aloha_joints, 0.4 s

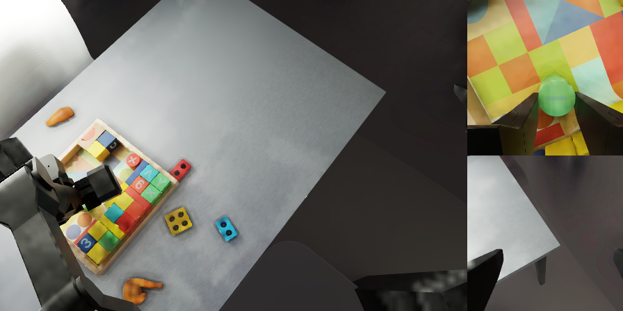R joints 0 71 75 -44 1 0, 356 -253 286, 76 -2 -65, -1 -100 2, 86. L joints 21 134 113 -58 3 12, 467 425 39, 20 2 -98, 16 -99 1, 26. Camera 222 191 733, 32 -12 -94, -34 -94 0
[0.375, 2.332, 1.970, -1.012, 0.048, 0.209, 0.31, 0.005, 1.234, 1.304, -0.775, 0.021, -0.008, 1.00]

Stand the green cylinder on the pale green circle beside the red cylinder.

[0.373, 2.324, 2.024, -1.075, 0.047, 0.207, 0.27, 0.005, 1.234, 1.304, -0.775, 0.021, -0.008, 1.00]
